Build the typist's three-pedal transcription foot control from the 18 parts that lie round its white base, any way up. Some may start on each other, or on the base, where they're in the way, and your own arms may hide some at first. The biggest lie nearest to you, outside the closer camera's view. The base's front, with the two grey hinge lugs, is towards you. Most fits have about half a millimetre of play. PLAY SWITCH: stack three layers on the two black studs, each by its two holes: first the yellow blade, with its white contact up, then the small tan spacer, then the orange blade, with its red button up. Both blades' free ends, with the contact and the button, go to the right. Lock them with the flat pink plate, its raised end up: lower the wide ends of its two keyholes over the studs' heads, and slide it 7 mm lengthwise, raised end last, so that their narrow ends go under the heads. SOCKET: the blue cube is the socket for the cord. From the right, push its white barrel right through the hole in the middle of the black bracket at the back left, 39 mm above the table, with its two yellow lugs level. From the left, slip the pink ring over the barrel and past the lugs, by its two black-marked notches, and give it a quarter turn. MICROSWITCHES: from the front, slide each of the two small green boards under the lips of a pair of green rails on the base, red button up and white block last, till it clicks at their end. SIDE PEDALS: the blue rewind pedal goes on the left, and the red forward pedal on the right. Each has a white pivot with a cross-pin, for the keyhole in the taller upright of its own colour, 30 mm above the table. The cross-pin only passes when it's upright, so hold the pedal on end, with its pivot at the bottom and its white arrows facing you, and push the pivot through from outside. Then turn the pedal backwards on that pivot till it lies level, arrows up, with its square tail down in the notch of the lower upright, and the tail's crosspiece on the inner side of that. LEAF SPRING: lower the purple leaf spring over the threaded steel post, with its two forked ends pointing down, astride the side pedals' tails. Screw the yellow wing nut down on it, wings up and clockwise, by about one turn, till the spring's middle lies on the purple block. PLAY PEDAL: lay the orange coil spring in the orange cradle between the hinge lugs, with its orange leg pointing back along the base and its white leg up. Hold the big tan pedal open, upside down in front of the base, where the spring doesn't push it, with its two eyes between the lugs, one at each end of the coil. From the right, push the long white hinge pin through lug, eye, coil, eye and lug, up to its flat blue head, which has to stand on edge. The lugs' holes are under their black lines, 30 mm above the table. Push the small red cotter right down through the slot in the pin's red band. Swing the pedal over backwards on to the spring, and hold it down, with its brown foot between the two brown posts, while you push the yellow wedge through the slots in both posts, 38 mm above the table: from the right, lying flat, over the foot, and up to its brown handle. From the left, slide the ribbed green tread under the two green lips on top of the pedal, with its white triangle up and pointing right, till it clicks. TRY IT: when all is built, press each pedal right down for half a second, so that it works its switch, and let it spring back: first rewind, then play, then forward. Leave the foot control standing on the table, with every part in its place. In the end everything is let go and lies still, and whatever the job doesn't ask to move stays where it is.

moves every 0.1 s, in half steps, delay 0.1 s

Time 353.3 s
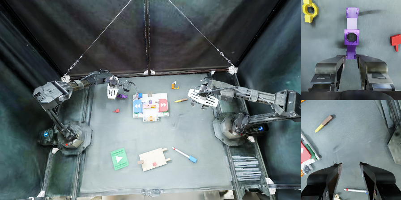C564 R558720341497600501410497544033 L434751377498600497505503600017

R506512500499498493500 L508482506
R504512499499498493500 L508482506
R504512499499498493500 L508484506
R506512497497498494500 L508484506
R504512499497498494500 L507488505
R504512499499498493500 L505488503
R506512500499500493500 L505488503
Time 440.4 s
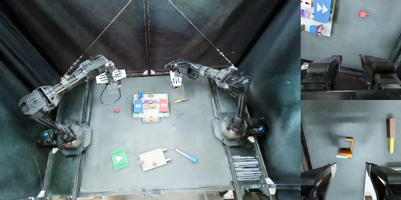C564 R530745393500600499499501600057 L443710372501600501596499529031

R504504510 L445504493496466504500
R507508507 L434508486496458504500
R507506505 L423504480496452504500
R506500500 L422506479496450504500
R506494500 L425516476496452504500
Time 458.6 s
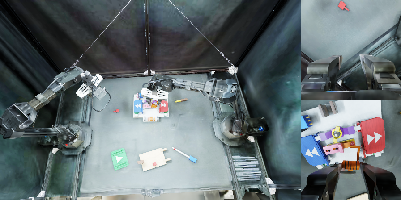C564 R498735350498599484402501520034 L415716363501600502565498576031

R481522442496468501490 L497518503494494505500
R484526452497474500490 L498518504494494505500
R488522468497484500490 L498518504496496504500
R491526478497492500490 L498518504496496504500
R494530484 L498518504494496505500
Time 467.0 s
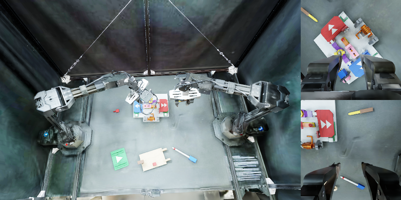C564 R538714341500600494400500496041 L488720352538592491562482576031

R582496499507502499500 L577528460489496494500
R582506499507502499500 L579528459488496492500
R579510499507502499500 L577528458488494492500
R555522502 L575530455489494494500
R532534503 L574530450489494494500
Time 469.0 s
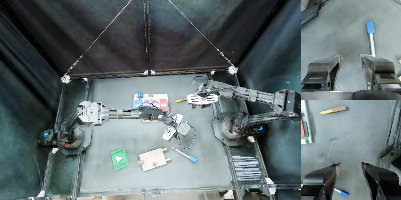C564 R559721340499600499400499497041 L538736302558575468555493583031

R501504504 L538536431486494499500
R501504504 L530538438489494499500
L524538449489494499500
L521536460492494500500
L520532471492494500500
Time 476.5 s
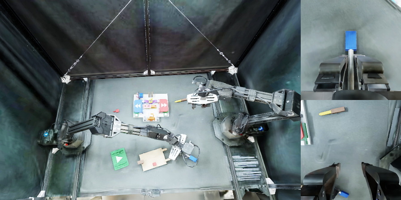C564 R559722341500600499400500498041 L546758281561569462552501586010

L499504501
L499504501
L499500501
L499494501
L499484501
L499476501
L501462501
L503452500
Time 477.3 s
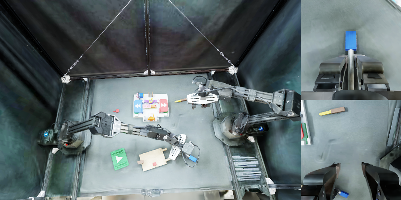C564 R559722341500600499400500498041 L546758281561570462551502586010

L506446500
L508442500
L511444501499500493491
L511448501499500493491
L510456502499498493491
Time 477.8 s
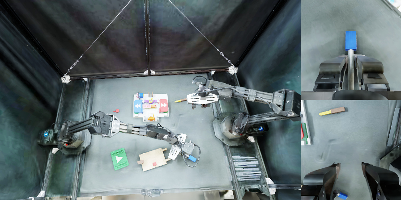C564 R559722341500600499400500498041 L545755281559571462552502585010

L510458502499498493491
L510458502499498493491
L510462502500498494491
L508464500
L510464499499500493491
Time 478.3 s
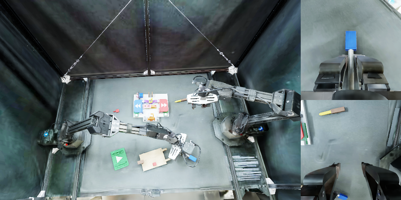C564 R559722341500600499400500498041 L545754282559572463552502586010

L509462498499500493491
L509464498499500493491
L510464499499500493491
L510464499499500493491
L510462499499500493491
L510462499499500493491
L510462499499500493491
L510464499499500493491
L510462499499500493491
L510464499499500493491
L510464499499500493491
L508466500500500494491
L508466500500500494491
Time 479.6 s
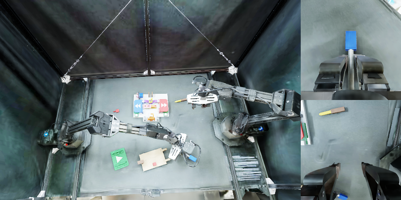C564 R559722341500600499400500498041 L545754281559571462551503586009

L510464499499500493491
L510462499499500493491
L510462499499500493491
L510464499499500493491
L510462499499500493491
L511462501499500493491
L499452517492492500491
L487436533481484506491
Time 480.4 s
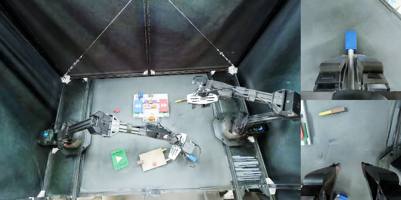C564 R559722341500600499400500498041 L545754281559572462551503586009

L475430550472476511491
L468430566471472515491
L461432567468470518491
L457434560468472518491
L453436553466474517491
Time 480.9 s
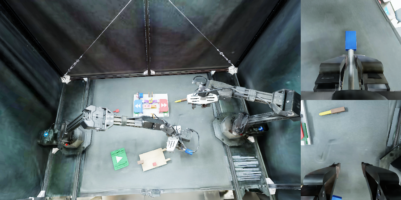C564 R559722341500600499400500498041 L537744289556571458534527590009

L450436550466474517491
L449436545466474517491
L448436544466474517491
R487498501508486500500 L442438541466474517491
R475498499516472499500 L440438538466474517491
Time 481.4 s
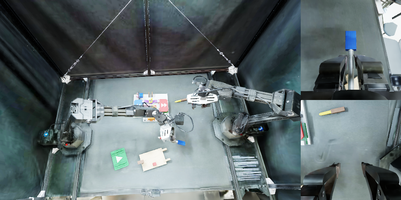C564 R559722341500600500400500497041 L526734297554568451511553584009

R462494496520462501500 L439438533465476518491
R456492496521458503500 L439438531464476516491
R452488494521458503495 L439440528464476516491
R449486494521458503495 L438440526464476516491
R448486490522458504500 L435440520462478515491
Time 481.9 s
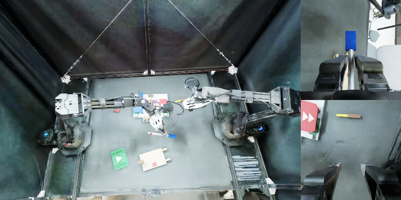C564 R552721340499599514405503470037 L513722303555562444487573567009

R448486487522460504500 L435442518462478515491
R446484481521458505500 L437450516462478515491
R444484480521458505500 L437458513462478515491
R443482476521458505500 L454490512474486510491
R442480471521458505500 L473516508483492505491
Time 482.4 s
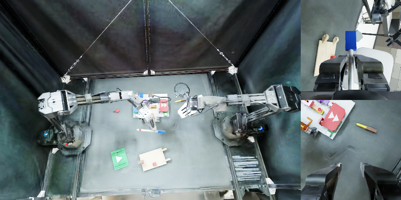C564 R542719336490596528418508443036 L499712305557552437468585542009

R444478467519458507500 L487528506491496502491
R443476463521458508500 L494526505
R444476459521458508500 L498522507
R445476453521458508500 L501516507
R443474449519458510500 L501512507
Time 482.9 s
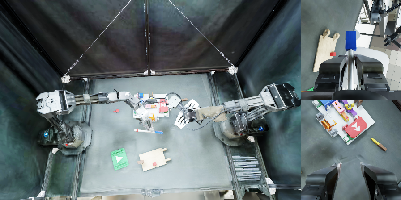C564 R531716328477590537439516422036 L496715305558550436467587537009

R444472446519458510500 L501512507
R447470440518460511500 L501510507
R448470436518460511500 L501510507
R450470432519458512500 L501510507
R452472431519458512500 L501510507
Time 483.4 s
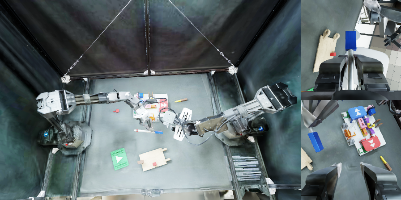C564 R521712316461583540464526410036 L497715305558550436467587537009

R466478450511472509500 L501512507
R469482456508476509500 L500510508
R468486461508478509500 L498504504
R466488458509478510500 L499504501
R474488465508482509500 L500504503
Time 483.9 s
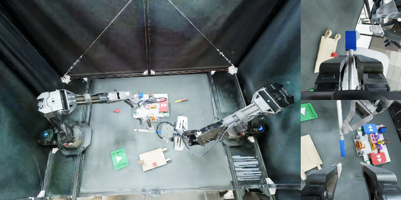C564 R514710306449577538482533407036 L497716306558550436466587536009

R477494480504488507500 L500504503
R479500492501492504500 L500504503
R480502499501496504500
R481502503 L500504503
R486500505 L500504503
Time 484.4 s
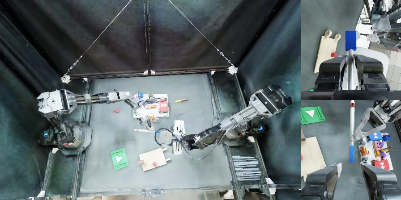C564 R510712302445575536488536407036 L497716306558550436466587536009

R486500505
R486502505
R487502506
R491498505
R494496503
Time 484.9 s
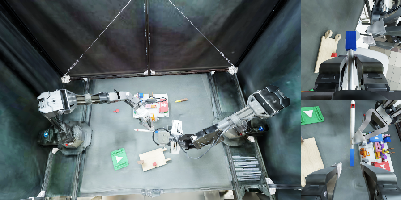C564 R508714304444575536488536407036 L497716306558550436466587536009

R497494503
R497494503
R497494503
R497494503
R499492501
R497492500
R499494501
R497494503
R497492500
R499494501
R499494501
R499494501
R499494501
R499494501
R499494501
R499494499
R499494499
R499494499
R499494499
R499494499
R499494499
R499494499
R499494499
R496498501497498503500
R494504503
R494508508497500503500
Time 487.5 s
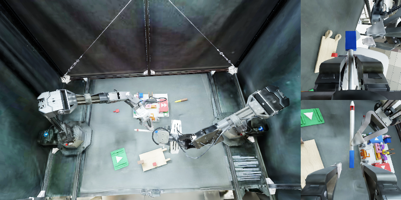C564 R507713303443574535488535407036 L497716306558550436466587536009

R495514510497502503500
R497518511
R497522511
R497526511
R497530511
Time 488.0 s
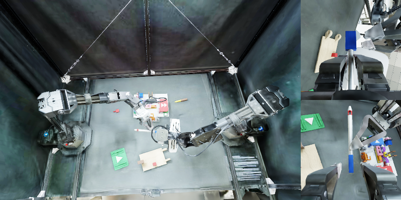C564 R505713305440573534486532406036 L497716306558550436466587536009

R497530511
R497532511
R498530510
R499528511
R502526509
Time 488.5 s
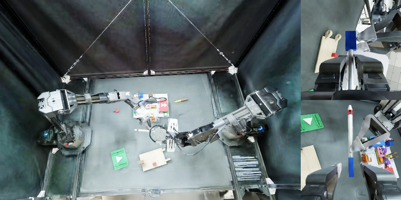C564 R503716306440573534486532406036 L497716306558550436466587536009

R503522506
R505522506
R505520503
R507518505
R507520505
R505518506
R507518505
R507518505
R507520505
R507518505
R507520505
R507520505
R507520505
R507520505
R507520505
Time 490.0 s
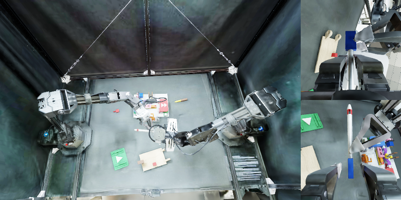C564 R502717306441573534486532406036 L497716306558550436466587536009

R504514504
R503508503
R501504501
hold
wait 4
R500502500500498500464
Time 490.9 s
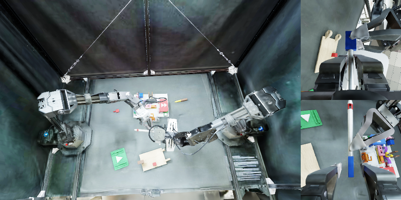C564 R503719307442574535486533407036 L497716306558550436466587536009

R500502500500498500464
R500500500500500500479
R500498500500500500490
R500498500500500500490
R500498500501500499490
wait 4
L500498500500500500514
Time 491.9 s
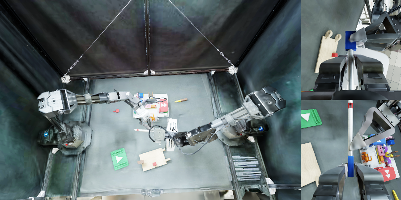C564 R503719307442574535487533407011 L497717306558550436466587536009

L500498500500500500510
L499498499500500500507
R497494497
R497494497
R497496497
R497494497 L488486513
R497494497 L474474528
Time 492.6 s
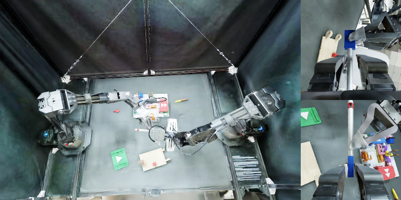C564 R503719307443574535486534407011 L496717306558550436466587536018

R497494497 L452464540
R497494497 L438464542
R497496497 L434468535
R497496497 L428474519
R497494497 L422478505501504499500
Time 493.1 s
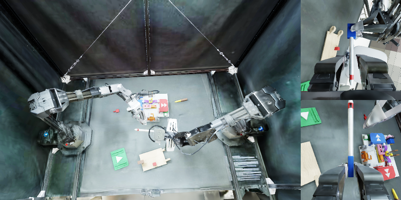C564 R503719307443574535486534407011 L486710314559550436465587535018

R497496497 L419482500504506499500
R509504513499500496490 L453464486514514498500
R520514531499500490490 L487446471523520496500
R519512534498502491490 L507450469520518495500
R533516546496504487490 L515466460520520501500
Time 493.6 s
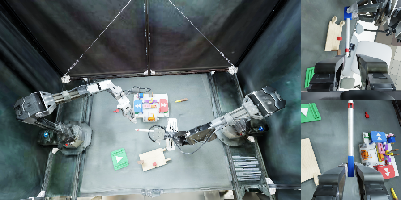C564 R505721309446576535489534407011 L475703313555554436469584545018

R545520554495502483490 L521480457518520508500
R553526560493502480490 L524484449519520510500
R560528561490504480490 L524500446518520514500
R563528556488504481490 L520512447519518518500
R565530552487502479490 L519520446519516518500
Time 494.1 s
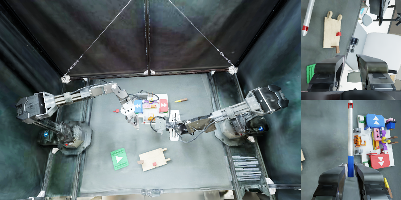C564 R514727321458585532493533406011 L479699304542566438470575559018

R546520534491502487490 L515514463513512512500
R549520531488502489490 L512516462515510511500
R561524532485500486490 L514522458518510514500
R571528541481502485490 L516526446519512515500
R551520530486504491490 L512518457514510509500
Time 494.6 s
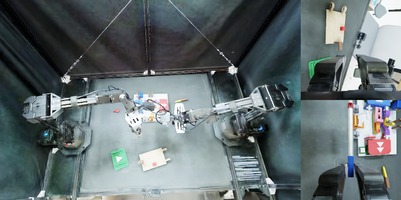C564 R525732329469592524499525403011 L481703295529577444467564570018

R553520523483502493490 L511518455516510509500
R564524518481498493490 L516522448522508513500
R565526522481502493490 L515524441525512513500
R564528521478504496490 L515524430528512510500
R564528512476500500490 L518524430531510507500
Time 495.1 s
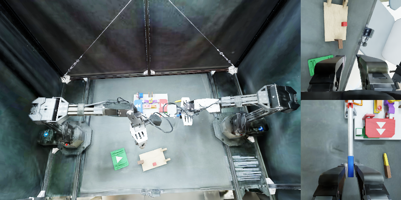C564 R537737336475596513501514401011 L484707284518587454467549580018

R555524507477502502490 L515520433528508504500
R538538504483504502490 L509526433528508504500
R526554499489504502490 L508532434530506503500
R520560498491504502490 L502536434530506503500
R506548497494504500490 L492546443529506506500
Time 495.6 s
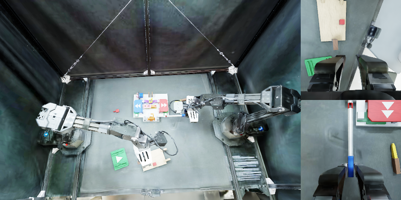C564 R545744338474596502502502400011 L485714269511595472468530590018

R493534495 L484552452528504507500
R488524495 L482552462525504507500
R489516494 L489536475518502505500
R486508496 L490530482514502504500
R488506495 L489528488513502502500
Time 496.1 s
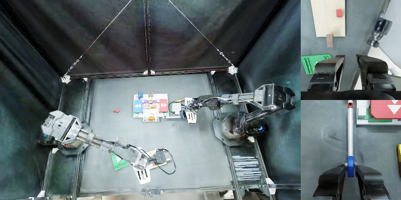C564 R543750338475597501502501400011 L481724260504599488470512595018

R489504497 L486528491513502502500
R490504498 L486528491511502503500
R492504497 L489524491510502502500
R495504497 L493518495507502502500
R496502496 L492516497507500502500
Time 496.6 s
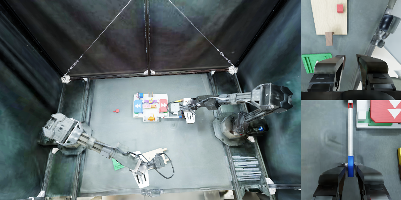C564 R542750338474597500501501400011 L479728259502600494470506595018

R497502497 L492516497507500502500
R500504497 L489518494508502503500
R500504497 L488520495508502503500
R500504497 L490516495507502502500
R500504497 L496510498
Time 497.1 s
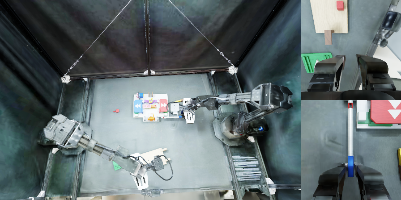C564 R541750338474597501501501400011 L478731258500600498471502596018

R500504497 L497506500
R502504496 L497506500
R502504496 L499504499
R499502496 L499504499
R499502496 L497504500
R502502496 L499504499
R502502496 L499504499
R502502496 L497504500
L499504499
L499504499
L497504500
L499504499
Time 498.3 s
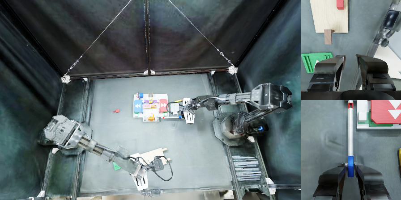C564 R541750338474597500501501400011 L478731258499600498471502596018

L499504499
L499504499
L499504499
L499504499
hold
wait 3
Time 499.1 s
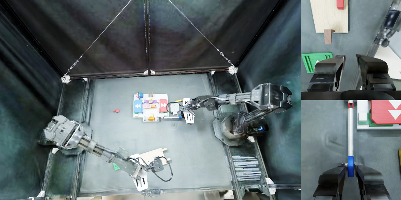C564 R541750338474597500501500400011 L477732258500600500471500596018

hold
R497502500
R492502497499498499490
R487500498
R484496501
R483494502
R484494503
R481492503
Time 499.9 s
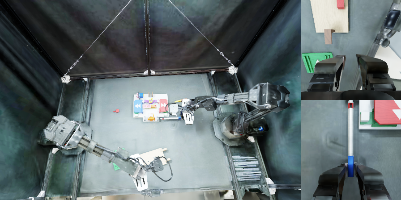C564 R540751337476597499501500400011 L477732258499600500471500596018

R481492503
R483492502
R484494503
R483494502
R483494502
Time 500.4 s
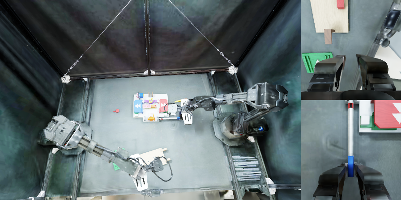C564 R539751337476597499501499400011 L477732258499600500471500596018

R483494502
R483492505
R483492505
R483492505
R486494505
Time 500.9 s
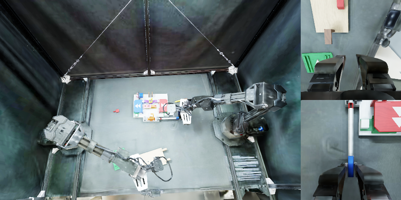C564 R537751337476597499501499400011 L477732258499600500471500596018

R486492505
R486492505
R486490505
R486490505
R486490505
R486490505
R486490505
R486490505
R486490505
R486490505
R486490505
R500500500500500500490
R500500500
